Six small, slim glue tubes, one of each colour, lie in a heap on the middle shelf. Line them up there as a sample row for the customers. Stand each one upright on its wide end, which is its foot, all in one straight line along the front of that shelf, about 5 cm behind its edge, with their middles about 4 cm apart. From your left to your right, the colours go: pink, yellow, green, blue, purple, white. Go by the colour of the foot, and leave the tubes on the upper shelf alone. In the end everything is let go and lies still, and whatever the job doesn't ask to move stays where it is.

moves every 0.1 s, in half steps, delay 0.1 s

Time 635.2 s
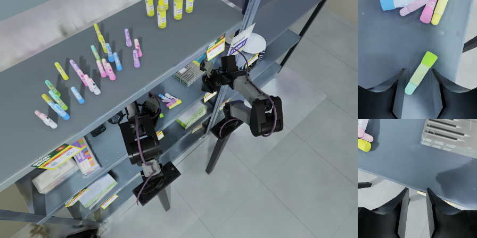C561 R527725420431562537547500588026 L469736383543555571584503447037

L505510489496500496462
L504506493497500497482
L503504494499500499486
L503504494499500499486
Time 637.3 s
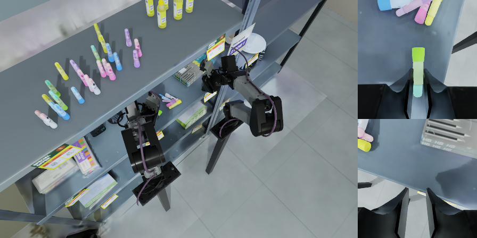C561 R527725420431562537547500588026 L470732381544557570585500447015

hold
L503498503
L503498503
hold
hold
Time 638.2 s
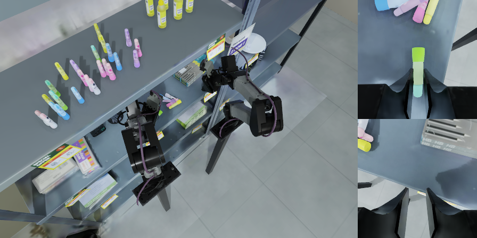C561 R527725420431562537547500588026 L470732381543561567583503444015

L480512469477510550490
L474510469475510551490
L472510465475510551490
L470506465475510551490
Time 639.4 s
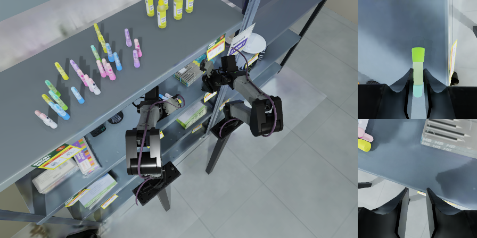C561 R527725420431562537547500588026 L467729374509591541551531420015

L455504460470514554490
L453506460467514554490
L451504461466514556490
L450502463466514556490
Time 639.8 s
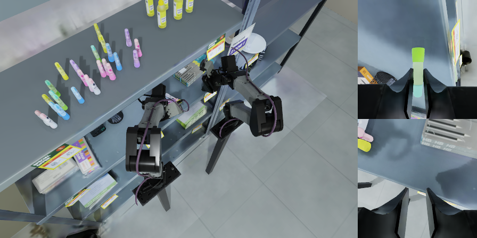C561 R527725420431562537547500588026 L465728371494595532536532412015

L448500464466514556490
L448498464466514556490
L448494467466514556490
L449492470466514556490
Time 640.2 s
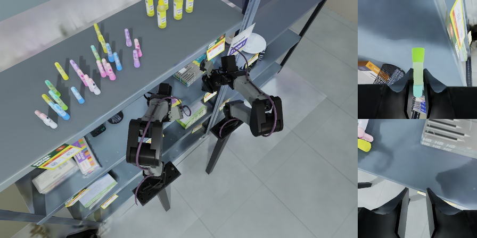C561 R527725420431562537547500588026 L462728369478595522522527406015

L449490470466516556490
L449488470464516557490
L451490473464516557490
L453490477466516556490
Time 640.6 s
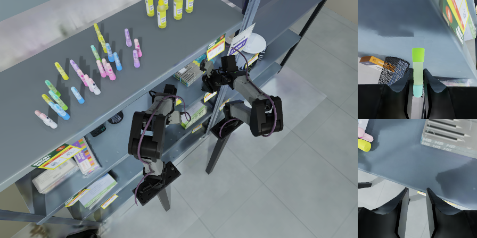C561 R527725420431562537547500588026 L459728368462592513509518402015

L457500478470514549490
L463506478475510540490
L467510479478508534490
L473508479481506529490
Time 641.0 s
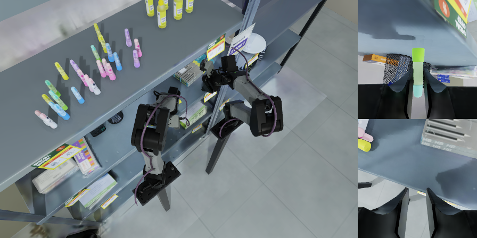C561 R527725420431562537547500588026 L456729368451587507501509400015

L474510481483506526490
L476512479486504523490
L476514479488504521490
L476518476488502521490
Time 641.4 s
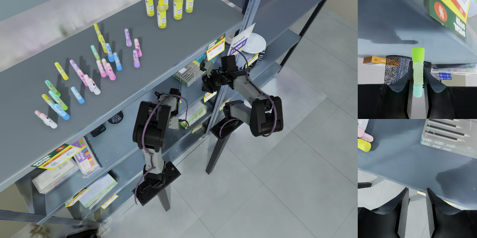C561 R527725420431562537547500588026 L456731368448585505499506400015

L475516474488502521490
L475512474488502521490
L475506474489502520490
L477504475489502520490
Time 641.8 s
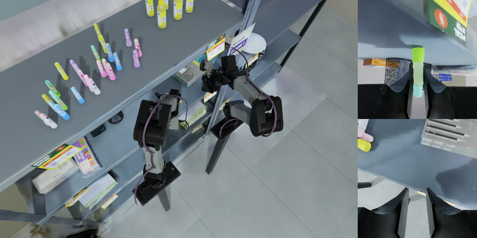C561 R527725420431562537547500588026 L456733368448585505499505400015

L475504474489502520490
L475504474488502521490
L478502479490502519490
L486500486493502513490
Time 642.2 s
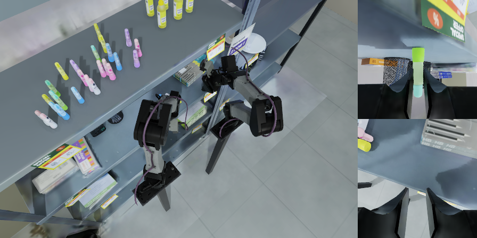C561 R527725420431562537547500588026 L455733366444583504498503400015

L491500489496500507490
L494500494
L497500497
hold
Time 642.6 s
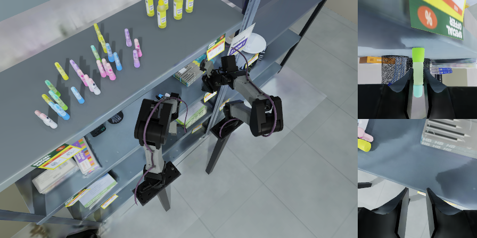C561 R527725420431562537547500588026 L453733365441581502497501400015

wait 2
R480498506490508507500 L500500497500500500514
R462494513480516514500 L500498497500500500512
R441494518473518519500 L522488483497492500510
R428492523472522520500 L545474471499484501500
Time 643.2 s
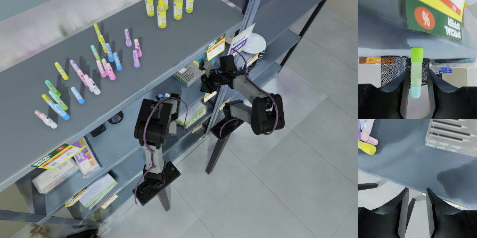C561 R524726419429562534549508587026 L453733364440580502498500400026

R418488527474524522504 L544464454507478501500
R413486527474524522500 L533458446517474500500
R413482527476526522500 L492462431523466500500
R411482526476526522500 L462464424524462498500
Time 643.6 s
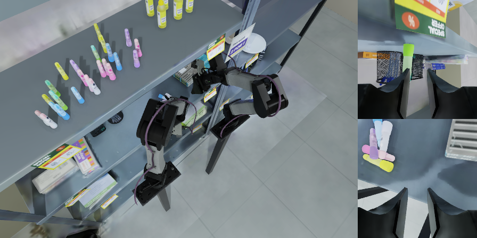C561 R513729417427564523552530580029 L459730360438579501503504400026

R428482525485524519500 L455474434518468498500
R428486523483522517500 L447478440517466503500
R424488518482520516500 L441480443518466504500
R431490517486516514500 L447482451517470505500
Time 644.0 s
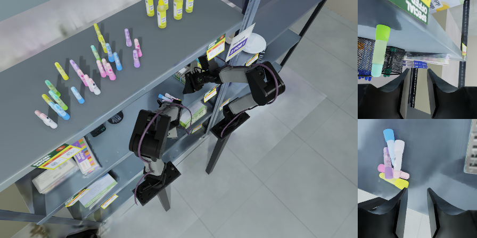C561 R502729416425563519555544571029 L452727349438579498519513403026

R432492513488516513500 L444480452521470507500
R435496510488514513500 L443480453524468507500
R442496511490512510500 L451484461523472505500
R446496512492512509500 L450484466526470508500
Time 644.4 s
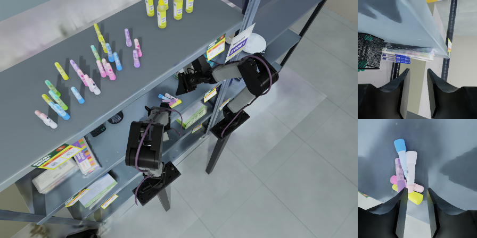C561 R493731414424563514556553564029 L443725339437577492535518408026

R449494512494512509500 L447486463528470511500
R456492514497510509500 L457488470524474509500
R471492516502510507500 L454484467526472511500
R481490517504510507500 L451484464527470512500
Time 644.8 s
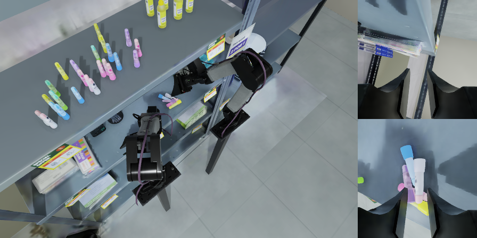C561 R488732413423563512556558559029 L436724331436576487549527417026

R483490517506508506500 L458486471523476511500
R485492516507506504500 L460484470526476514500
R486492514507506504500 L456484465526474517500
R489494514506504503500 L448482447530466518500
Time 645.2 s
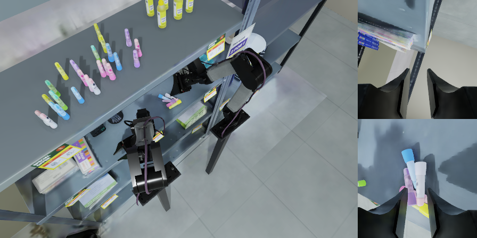C561 R487732414422562513557559558029 L430723323435574483560536428026

R493496510 L448478444530464521500
R496498507 L452476449529466522500
L454476450527466524500
L455474448527466526500
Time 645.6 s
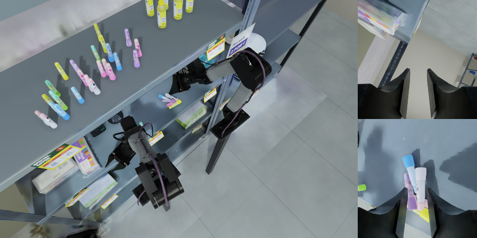C561 R486731416422560516557558558029 L424722310435572475572547449026

L455472446529466528500
L458470446529466531500
L461470446529468531500
L467476474523482525500
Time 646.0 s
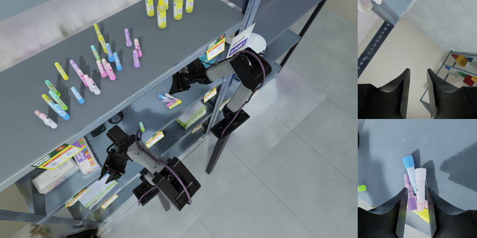C561 R486731416422560516557558558029 L420720296435568465576558471026

L470478479520486522500
L473480482520486522500
L474480475522484524500
L474480483520488522500
